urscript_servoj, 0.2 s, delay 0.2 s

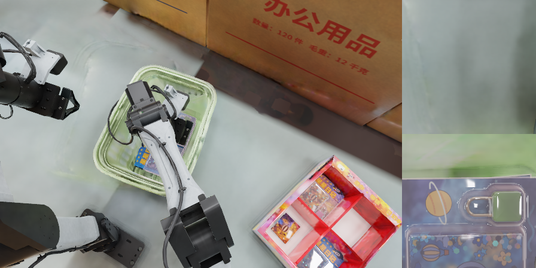R joints 54 140 125 -61 19 46, 355 199 69, 40 0 -92, 9 -99 5, 82. L joints 51 89 91 -78 13 39, 229 421 237, 32 5 -94, 18 -98 1, 82. Camera 147 -5 783, 30 16 -94, 48 -87 0
servoj([0.9472, 2.4470, 2.1836, -1.0622, 0.3273, 0.8027]) # right
rq_move(42) # right
servoj([0.8873, 1.5500, 1.5908, -1.3616, 0.2215, 0.6771]) # left
rq_move(42) # left

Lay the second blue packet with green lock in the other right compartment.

servoj([0.9472, 2.4537, 2.1934, -1.0679, 0.3271, 0.8052]) # right
rq_move(110) # right
rq_move(40) # left
